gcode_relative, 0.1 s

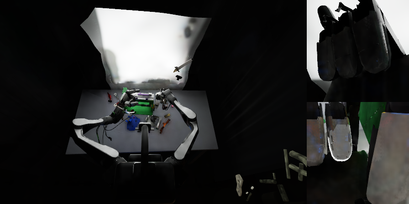R 507 -82 67, -39 69 -61, -79 8 60, 29, tips 39 102 69, 43 46 74, 26 76 4, 40 74 -8, 53 73 -26. L 454 62 308, 7 -63 78, 99 -4 -12, 89, tips 30 -132 73, 32 -18 78, 20 -73 12, 33 -72 -2, 47 -71 -16. Camera -172 -18 1301, 51 -3 -86, -1 -100 2

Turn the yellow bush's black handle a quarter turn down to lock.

T1 G91 G1 X-0.5 Y0.5 Z-0.2 A0.0 B0.0 C0.0 S35.2
T2 G91 G1 X0.0 Y0.0 Z0.0 A0.0 B0.0 C0.0 S94.0
